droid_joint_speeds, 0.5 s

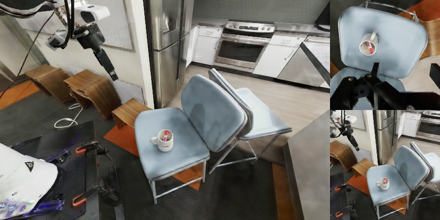R joints 9 -30 16 -150 0 131 15, 389 156 458, 19 -7 -98, -12 99 -9, 79. Camera 390 -323 695, 30 64 -71, 90 -44 -1

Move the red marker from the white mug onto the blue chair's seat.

[-0.03, 0.37, -0.18, -0.05, -0.05, 0.45, -0.42, 0.24]
